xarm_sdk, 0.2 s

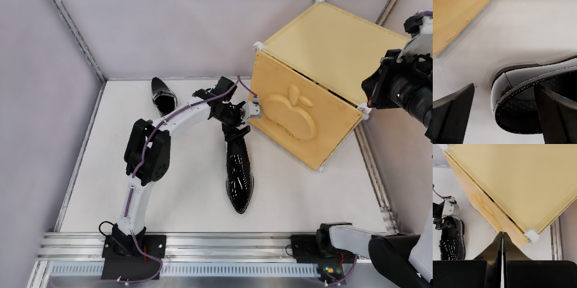R 255 -285 479, 93 7 -37, 8 -100 1, 0. L 390 -49 83, 2 -67 -74, -100 -5 1, 74. Camera -114 16 859, 51 3 -86, 1 -100 -3
right.set_servo_cartesian([254.6, -285.2, 478.8, 178.8, -68.3, 5.5])
right.set_gripper_position(0)
left.set_servo_cartesian([390.2, -49.1, 83.1, 179.0, -41.9, -86.7])
left.set_gripper_position(729)

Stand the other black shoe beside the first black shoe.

right.set_servo_cartesian([254.8, -285.3, 478.7, 178.8, -68.3, 5.5])
left.set_servo_cartesian([387.6, -28.6, 71.2, 178.7, -35.6, -86.6])
left.set_gripper_position(738)
